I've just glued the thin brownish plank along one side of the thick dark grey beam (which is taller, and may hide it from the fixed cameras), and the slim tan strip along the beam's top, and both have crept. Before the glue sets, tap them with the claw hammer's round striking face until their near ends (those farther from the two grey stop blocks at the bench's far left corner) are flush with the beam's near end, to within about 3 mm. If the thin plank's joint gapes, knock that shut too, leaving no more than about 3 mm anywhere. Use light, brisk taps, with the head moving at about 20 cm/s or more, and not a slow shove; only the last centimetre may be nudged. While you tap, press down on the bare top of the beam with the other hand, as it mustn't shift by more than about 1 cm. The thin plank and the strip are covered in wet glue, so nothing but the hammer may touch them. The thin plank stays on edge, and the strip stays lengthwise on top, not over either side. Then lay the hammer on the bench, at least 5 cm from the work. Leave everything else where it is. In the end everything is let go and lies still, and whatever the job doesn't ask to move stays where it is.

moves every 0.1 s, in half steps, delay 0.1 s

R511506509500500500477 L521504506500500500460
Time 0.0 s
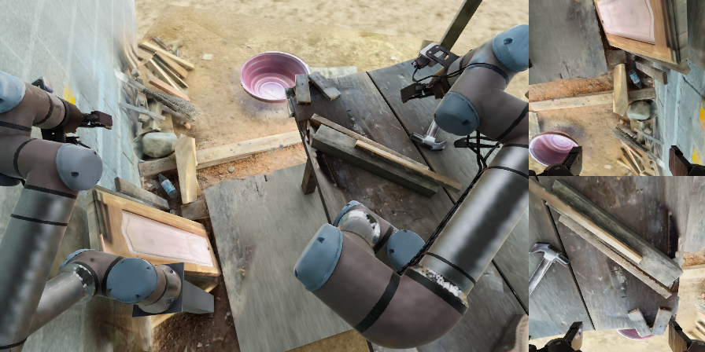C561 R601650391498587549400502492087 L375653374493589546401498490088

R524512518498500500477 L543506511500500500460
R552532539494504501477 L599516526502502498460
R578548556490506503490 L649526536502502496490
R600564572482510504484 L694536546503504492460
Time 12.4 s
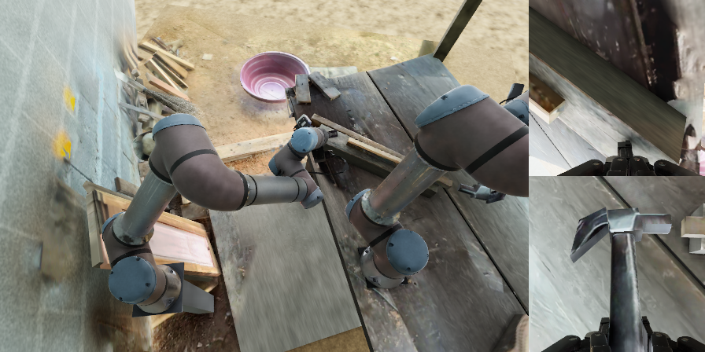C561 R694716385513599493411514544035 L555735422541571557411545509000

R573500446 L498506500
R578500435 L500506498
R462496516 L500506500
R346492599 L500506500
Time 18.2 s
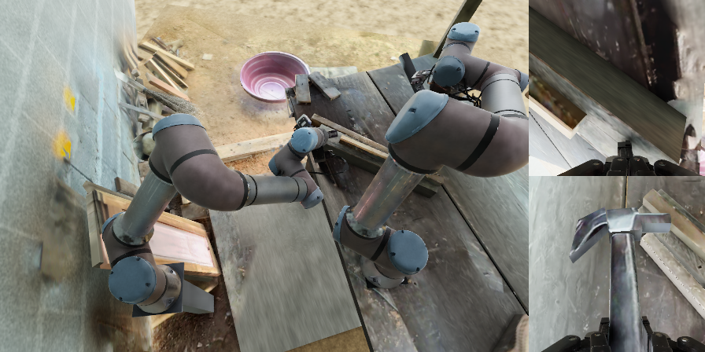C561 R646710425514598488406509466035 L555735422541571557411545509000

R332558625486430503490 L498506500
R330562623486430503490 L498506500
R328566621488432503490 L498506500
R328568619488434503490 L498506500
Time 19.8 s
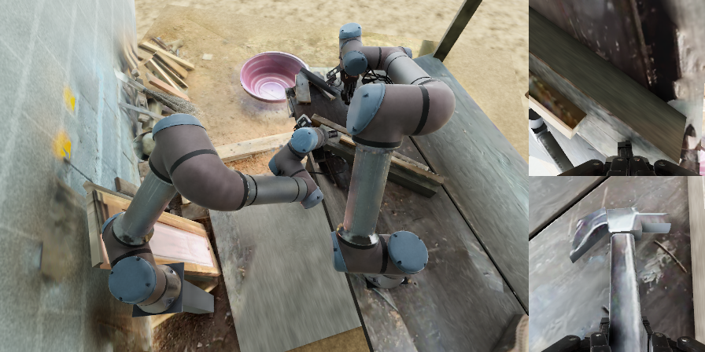C561 R585735466520597487450499413035 L555735422541571557411545509000

L498506500
L498506500
L498506500
L500506498
L500506498
L498506500
L498506500
R498510498 L498506500
R495520494502500500490 L498506500
R495520494 L498506500
R495518494 L500506500
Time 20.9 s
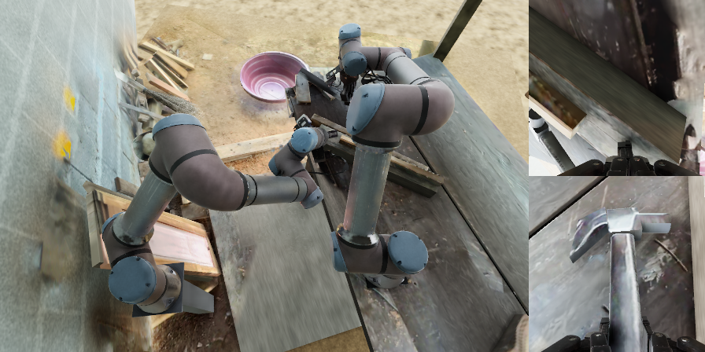C561 R585736466520597487450499413035 L555735422541571557411545509000

R443514400 L500506498
R395512304 L500506498
R441502404 L498506498
R508496533 L498506500
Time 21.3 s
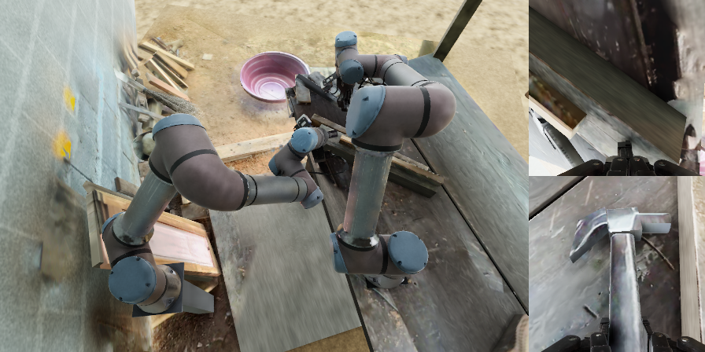C561 R580738457520597488450499413035 L555735422541571557411545509000

R541496582 L498506500
R552496591 L498506500
R490500465 L498506500
R424502339 L498506500
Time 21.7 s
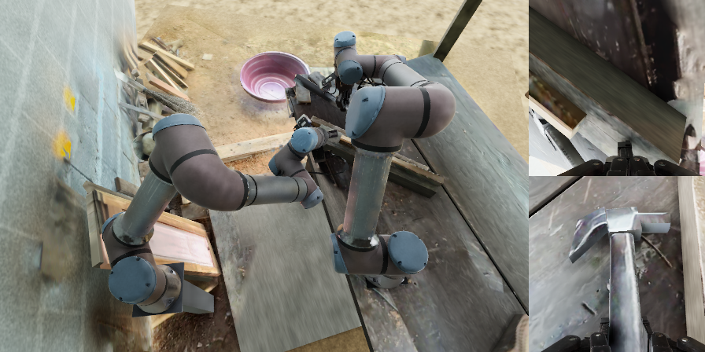C561 R581738461520597488450500413035 L555735422541571557411545509000

R459500420 L500506498
R510492541 L500506498
R543494586 L500506498
R552496589 L498506500
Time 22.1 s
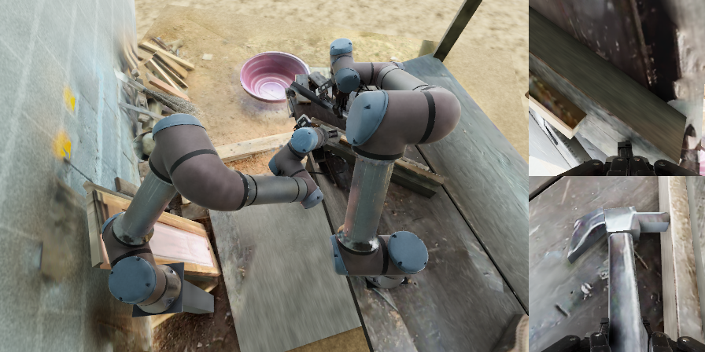C561 R577738453520597488450500413035 L555735422541571557411545509000

R540498558 L498506500
R525498529 L498506500
R516498514 L498506500
R509498507 L498506500
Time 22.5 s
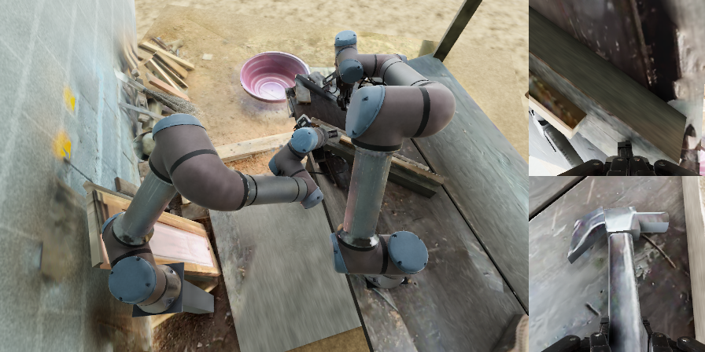C561 R582738461520597488450500413035 L555735422541571557411545509000

R504498504 L498506498
R504498502 L500506498
L498506500
L498506500
L498506500
L498506500
L500506498
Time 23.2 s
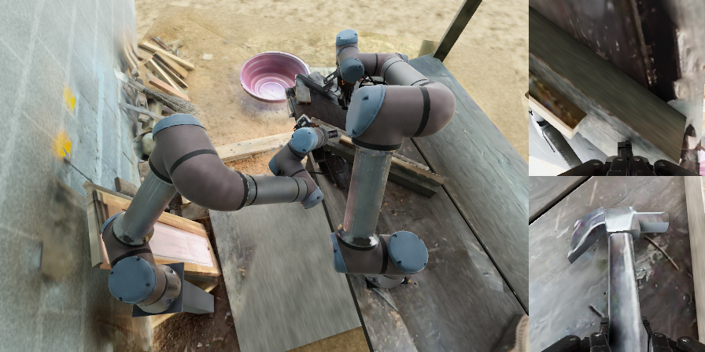C561 R583738462520597488450499413035 L555735422541571557411545509000

L500506498
L500506498
R490484503500496502490 L498506500
R481470508501492506490 L498506500
R449442510500474518490 L498506500
R421416512499458530490 L498506500
R395400511499440542490 L498506500
R378394509499428550490 L498506498
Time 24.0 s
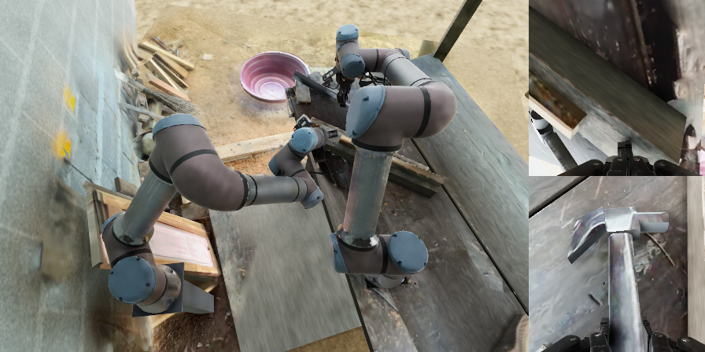C561 R578733463515598489458496409035 L555735422541571557411545509000

R368396504498420557490 L498506498
R361398501498416561490 L500506498
R359402495497414563490 L500506500
R356404493497412563490 L498506500
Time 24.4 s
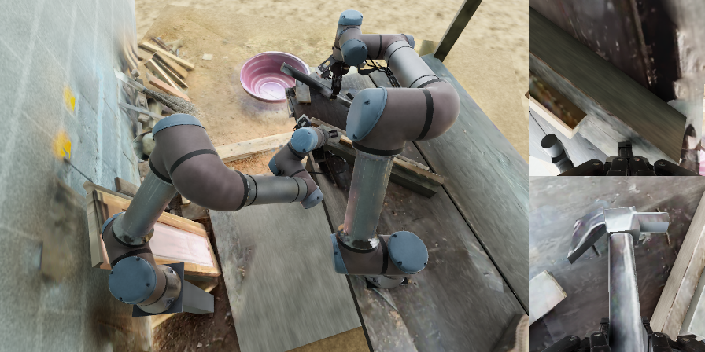C561 R563721464496599489490488401035 L555735422541571557411545509000

R356408489495412563490 L498506500
R356414487495412565490 L498506500
R355424483493412565490 L498506500
R355428479493412565490 L500506498
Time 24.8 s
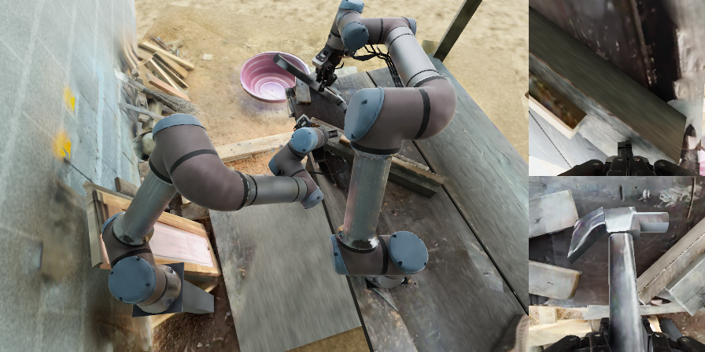C561 R546710463475595481530489405035 L555735422541571557411545509000

R354438473493412567490 L500506498
R354448469493412567490 L500506500
R361474463493420563490 L498506500
R371498458492428557490 L498506500
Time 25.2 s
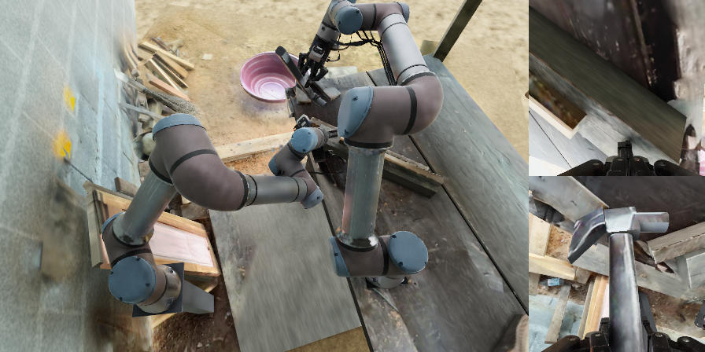C561 R529702460460585466564499423035 L555735422541571557411545509000

R401520460495448543490 L498506500
R430534465495464529490 L498506500
R457530474498480516490 L498506498
R476522484499490508490 L500506498
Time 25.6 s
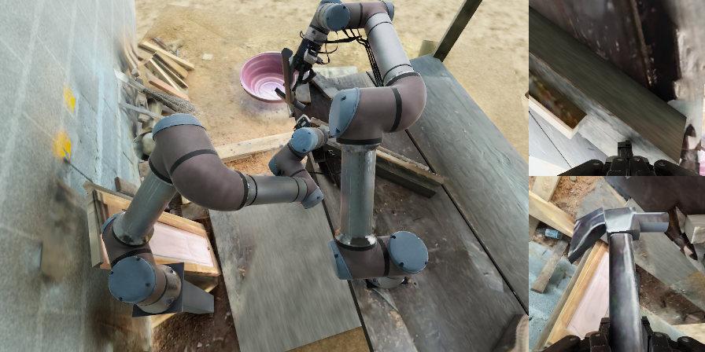C561 R516704455455576453580511441035 L555735422541571557411545509000

R487514489498494504490 L500506500
R493508495 L498506500
R496504496 L498506500
R496502496 L498506500
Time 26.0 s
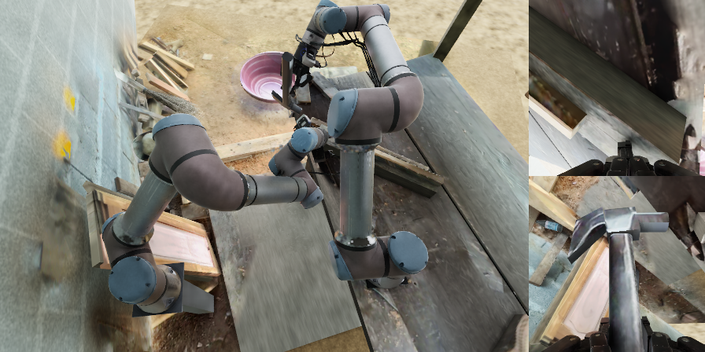C561 R514706454454574451582513444035 L555735422541571557411545509000

R496500498 L498506500
L500506498
L500506498
L498506500
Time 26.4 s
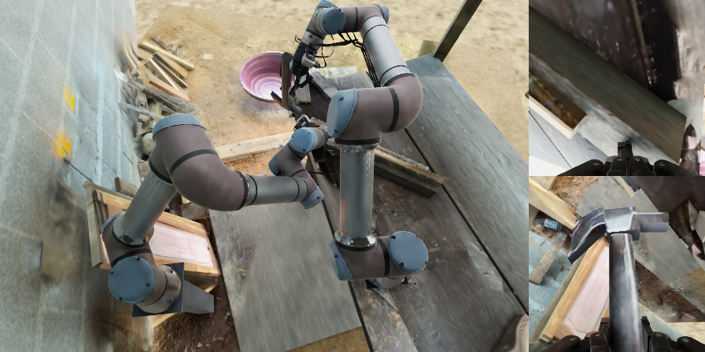C561 R514706454454574451582513444035 L555735422541571557411545509000

L498506500
L498506500
L498506500
R502512502 L498506500
R500524502 L500506500
R500524502 L500506498
R502522500 L498506498
R576518419 L498506498
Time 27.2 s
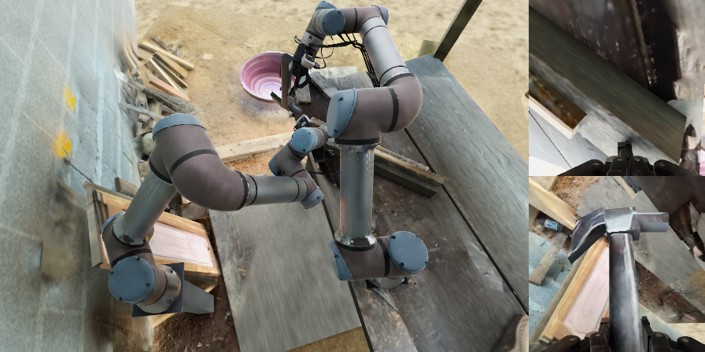C561 R514707454454574451582513444035 L555735422541571557411545509000

R588516404 L498506500
R673514313 L498506500
R573502434 L498506500
R477496553 L498506500
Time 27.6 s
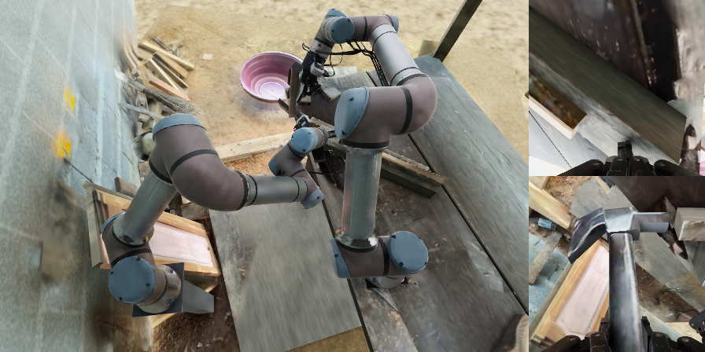C561 R524709444454574451582513444035 L555735422541571557411545509000

R428494602 L498506500
R416494600 L500506498
R432498556 L500506498
R536504440 L498506498
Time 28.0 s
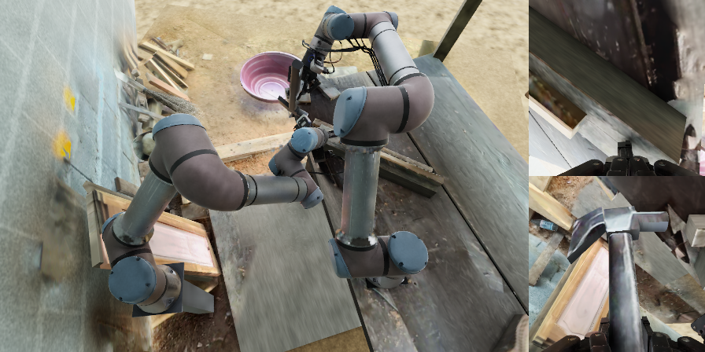C561 R520709451454574451582513444035 L555735422541571557411545509000

R561506411 L498506500
R655512314 L498506500
R570500438 L498506500
R480494560 L498506500
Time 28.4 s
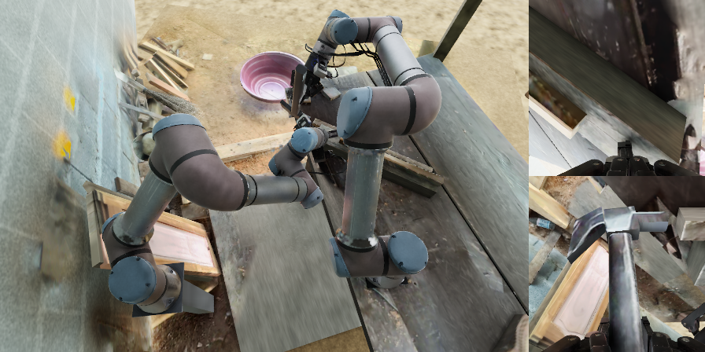C561 R526709442454574451582513444035 L555735422541571557411545509000

R435494610 L498506500
R418494601 L498506498
R431500554 L498506500
R535506432 L500506498
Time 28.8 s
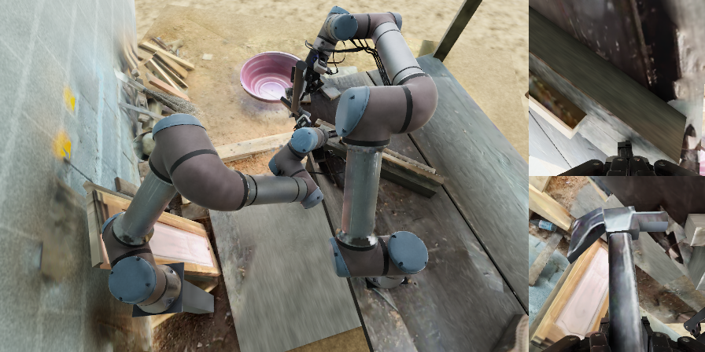C561 R523709450454574451582513444035 L555735422541571557411545509000

R558506407 L500506500
R651512313 L498506500
R566500439 L498506500
R475496565 L498506500
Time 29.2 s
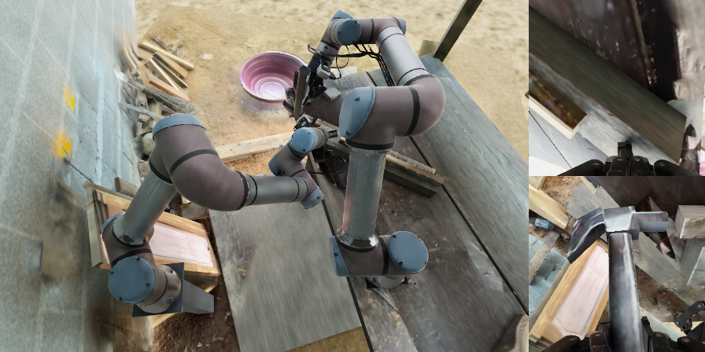C561 R529709441454574451582513444035 L555735422541571557411545509000

R433494610 L498506498
R418494601 L498506500
R431498552 L498506500
R542506423 L500506500
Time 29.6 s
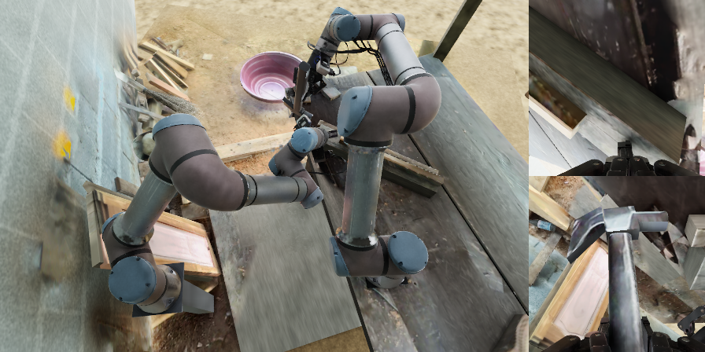C561 R525709448454574451582513444035 L555735422541571557411545509000

R643512314 L498506500
R585506412 L500506500
R493496543 L498506498
R437496583 L498506498
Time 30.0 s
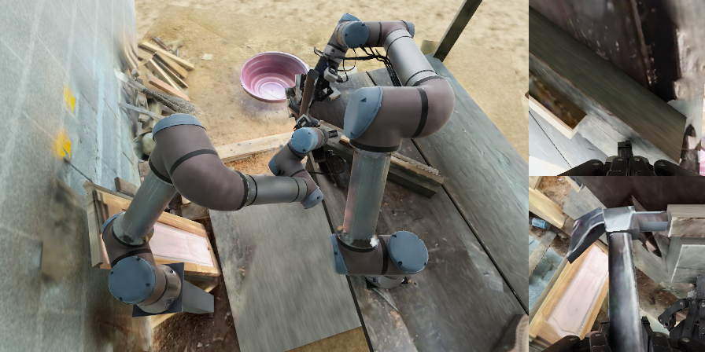C561 R533709438454574451582513444035 L555735422541571557411545509000

R418496581 L498506498
R437500547 L498506500
R462500520 L498506500
R481500506 L498506500
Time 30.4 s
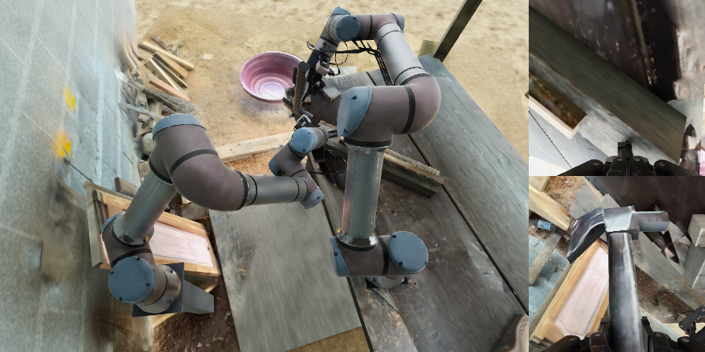C561 R525709448454574451582513444035 L555735422541571557411545509000

R490500503 L498506500
R496500500 L500506500
L500506500
L500506498
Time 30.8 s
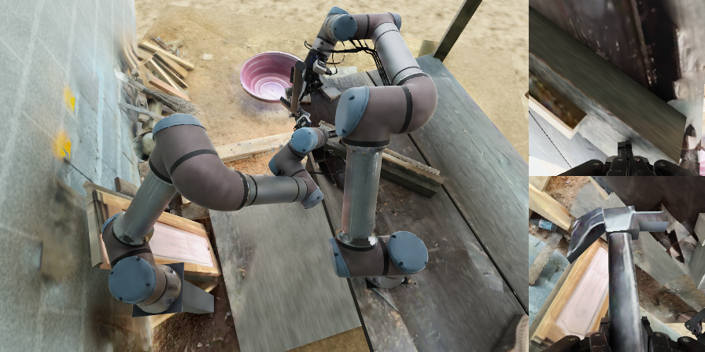C561 R523709448454574451582513444035 L555735422541571557411545509000

L498506498
L498506500
L498506500
L498506500
L498506500
L498506500
R583504413 L498506498
R666510323 L500506498
R590502420 L500506498
R482496540 L500506500
R435496585 L498506500
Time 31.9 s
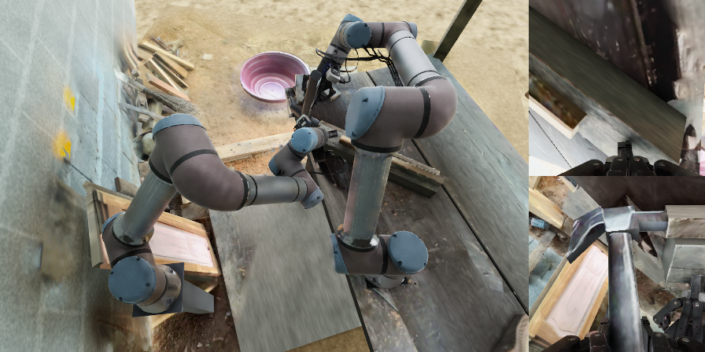C561 R535709437454574451582513444035 L555735422541571557411545509000

R426496594 L498506500
R446498560 L498506500
R471500531 L498506500
R486500516 L498506500
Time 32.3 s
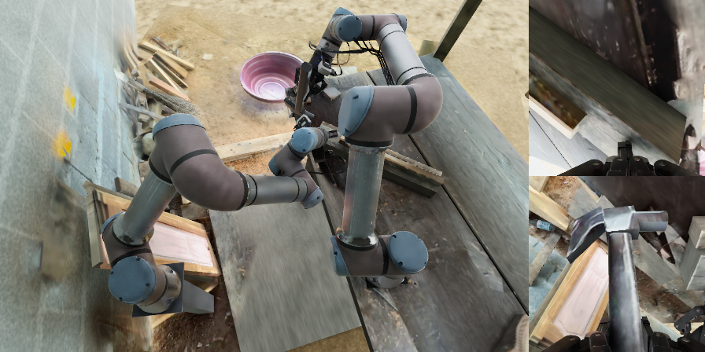C561 R527709447454574451582513444035 L555735422541571557411545509000

R493500507 L498506500
R496500502 L500506498
L500506498
L500506498
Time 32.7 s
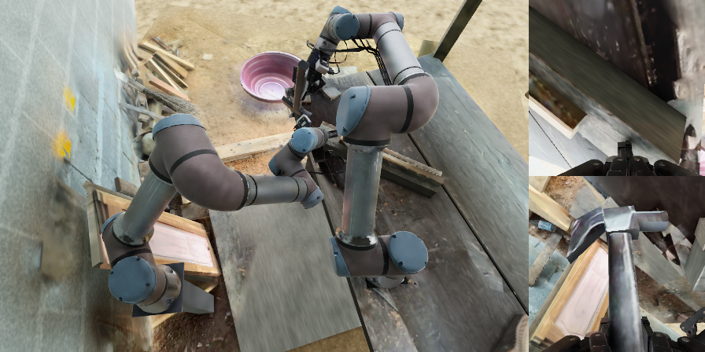C561 R526709449454574451582513444035 L555735422541571557411545509000

L498506500
L498506500
L498506500
L498506500
L498506500
R502496500 L500506498
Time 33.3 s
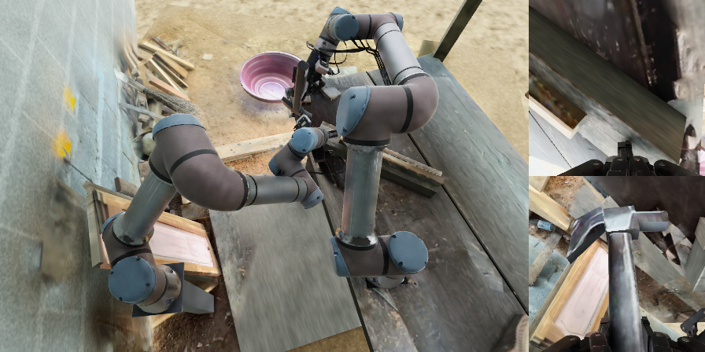C561 R526709449454574451582513444035 L555735422541571557411545509000

L498506498
L498506498
L498506500
L498506500
L498506500
R511490513500504498490 L498506500
R525478524502506496490 L498506500
R564474533502524482490 L498506498
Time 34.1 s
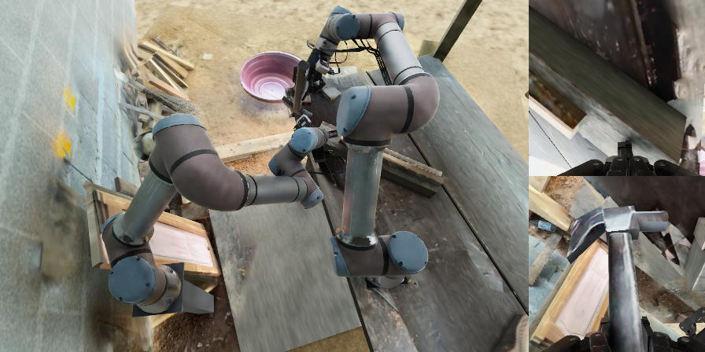C561 R526708449454574451582513444035 L555735422541571557411545509000

R599476540505540469490 L500506498
R628492535505558457490 L500506498
R646502527506572447490 L498506500
R655520516508582441490 L498506500
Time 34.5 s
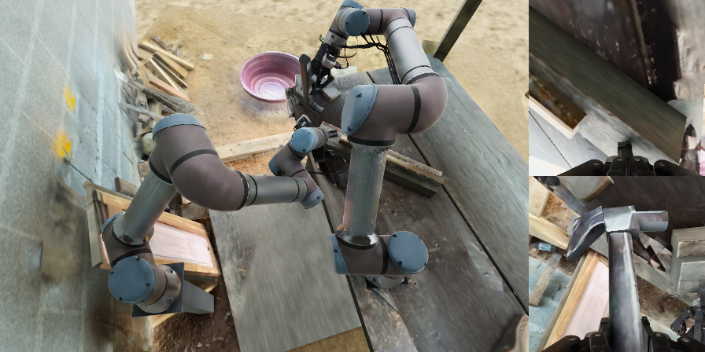C561 R536706453456580459574506433035 L555735422541571557411545509000

R658532507508588439490 L498506500
R657544501507590437490 L498506500
R656552495507592437490 L498506500
R656558491507592437490 L498506500
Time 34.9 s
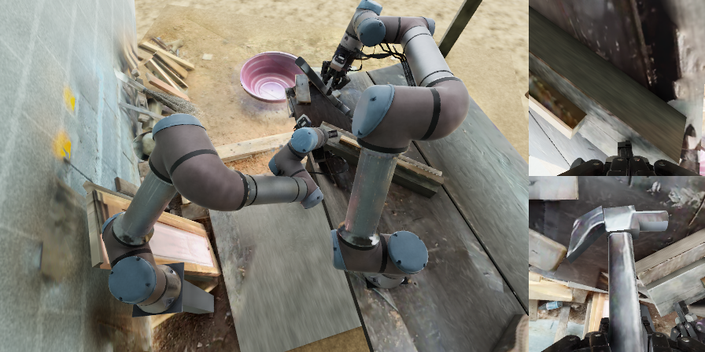C561 R555709455467591475546492411035 L555735422541571557411545509000

R656562489507592437490 L498506500
R656566487507592437490 L498506498
R655570485507592437490 L498506498
R655576483506592439490 L500506498
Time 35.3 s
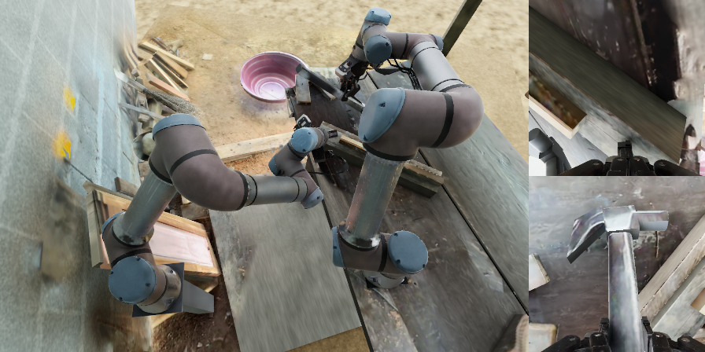C561 R574716454485598487506488401035 L555735422541571557411545509000

R657580483506590439490 L500506500
R647584484504582445490 L498506500
R639586485503574449490 L498506500
R609580488502556464490 L498506500
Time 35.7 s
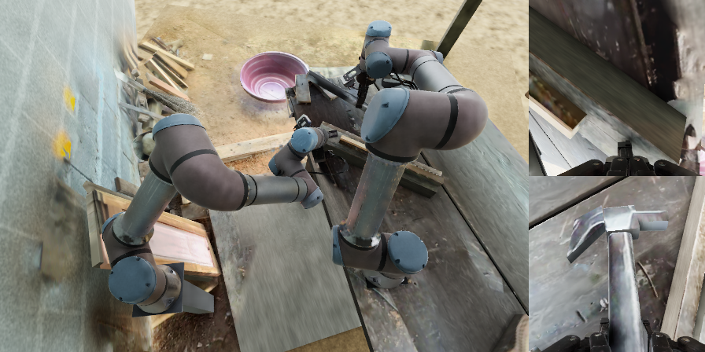C561 R593725452506599491467493406035 L555735422541571557411545509000

R584570491501540474490 L498506500
R554550494500524484490 L498506500
R532534495499512492490 L498506498
R518520496500506496490 L498506498
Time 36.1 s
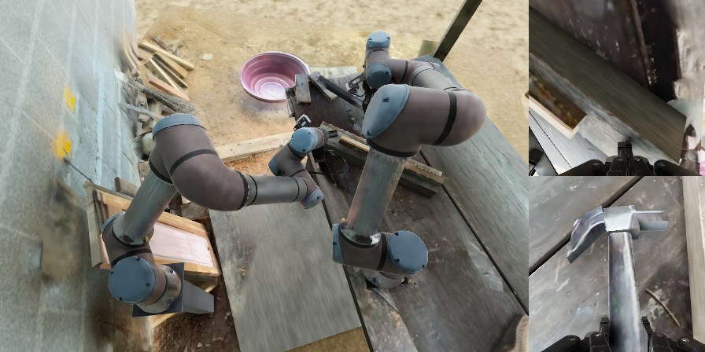C561 R604733451517598489449499414035 L555735422541571557411545509000

R508514497 L498506498
R504510498 L500506500
R502508500 L498506500
R502506500 L498506500
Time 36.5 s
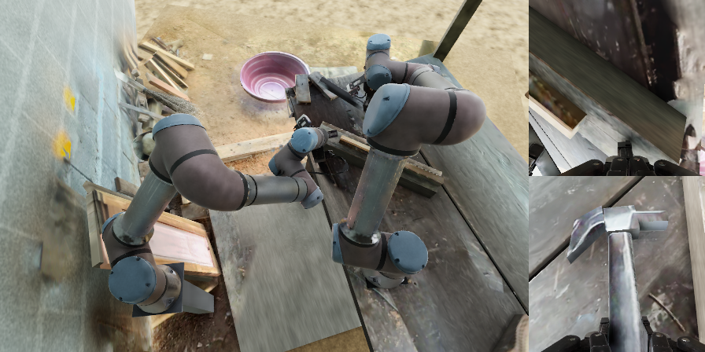C561 R605735451518598489448500415035 L555735422541571557411545509000

L498506500
L498506500
L498506500
L498506500
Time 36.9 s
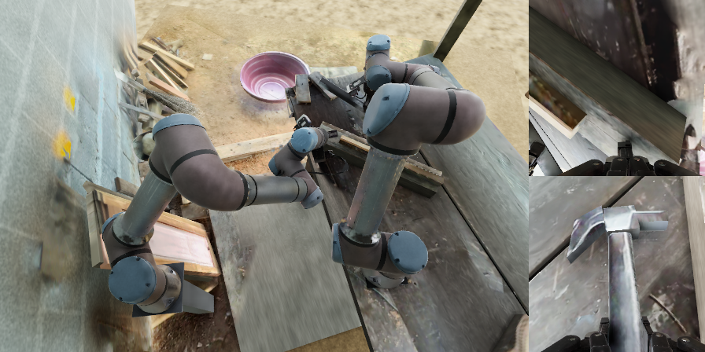C561 R605735451518598489448500415035 L555735422541571557411545509000

L500506498
L500506498
R496508500 L500506498
R496518498 L498506500
R496518498 L498506500
R496516498 L498506500
R444512405 L498506500
R393510312 L498506500
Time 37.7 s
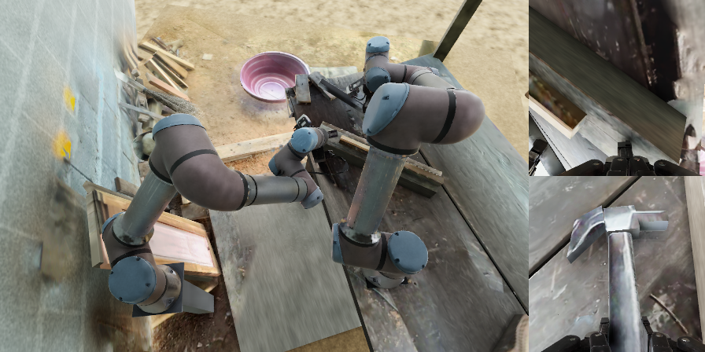C561 R605738450518598489448500415035 L555735422541571557411545509000

R444502407 L500506498
R512494533 L500506498
R541494584 L498506500
R546496592 L498506500
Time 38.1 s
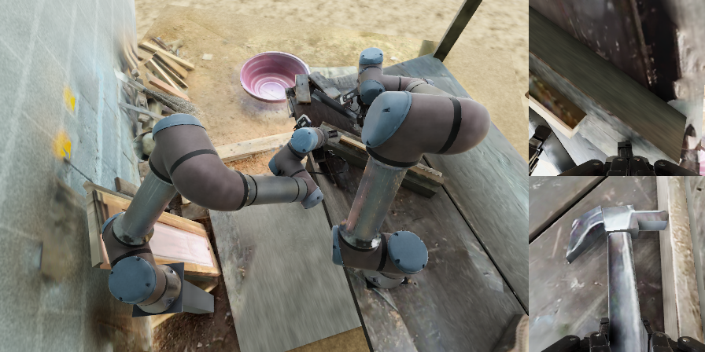C561 R598738440518598489448500415035 L555735422541571557411545509000

R535496563 L498506500
R520496534 L498506500
R510496517 L498506498
R505496508 L498506498
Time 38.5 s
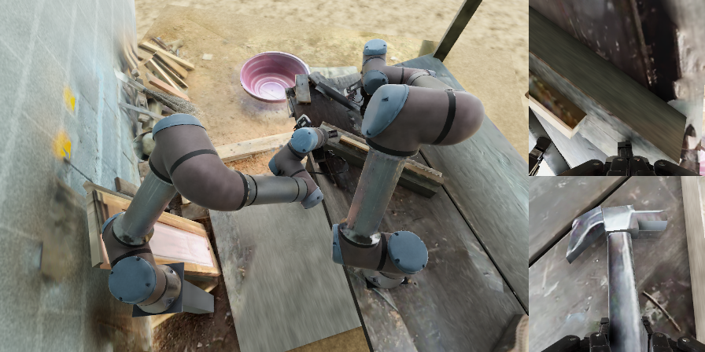C561 R603738449518598489448500415035 L555735422541571557411545509000

L498506498
R498498496 L500506500
R497500494 L498506500
R497500494 L498506500
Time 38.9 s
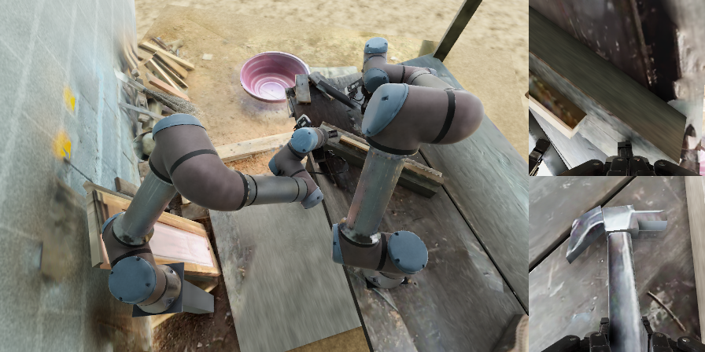C561 R604738450518598489448500415035 L555735422541571557411545509000

R497500494 L498506500
R498500496 L498506500
R498498498 L498506498
L498506498
L498506500
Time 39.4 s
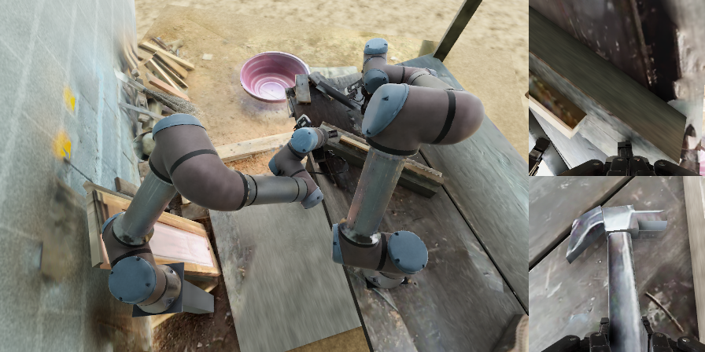C561 R604738449518598489448500415035 L555735422541571557411545509000

L500506500
L498506500
L498506500
R513486507500504498490 L498494496
R523474512500506498490 L495482494
R565464509497528494490 L488454483
R603460503497548492490 L479424472
R636466495495570492490 L472394461
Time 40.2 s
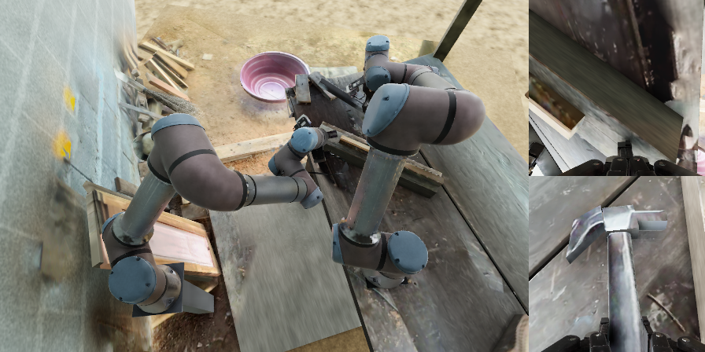C561 R606735450519598488444500417035 L554734421540572557410544509000

R658478489493584493490 L465378451
R669488486491594493490 L460374444
R675496485489600495490 L455372438
R676504487488602497490 L455380438502500498540
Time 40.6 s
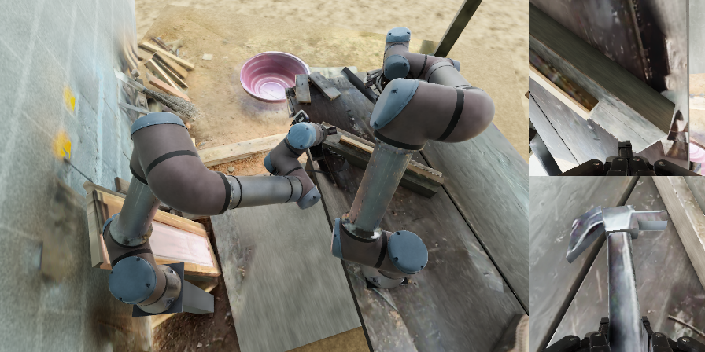C561 R624731450516597480421501439035 L551722415541572556410544509000

R676512489486604498490 L458388442502500498540
R674518491486604500490 L465410453502500498540
R672524494484604502490 L472428463500500498540
R673532496482604502490 L481452476500500500540
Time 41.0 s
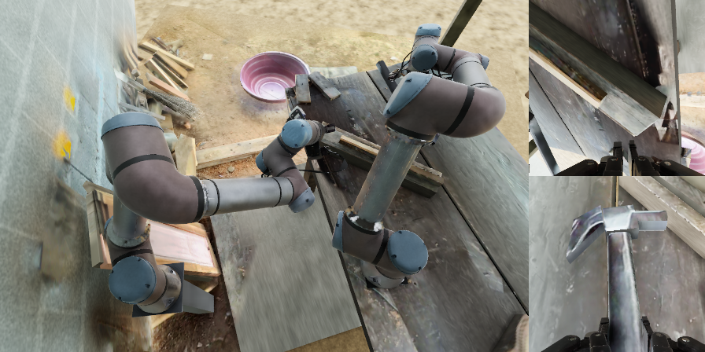C561 R645732449507595470402500478035 L546709408541571557411544509016

R671538500480604504490 L488468485500500500540
R665546502480600504490 L495480492500500500540
R657552505481596506490 L498486498502500500540
R640560507481586506490 L500488500502500498540
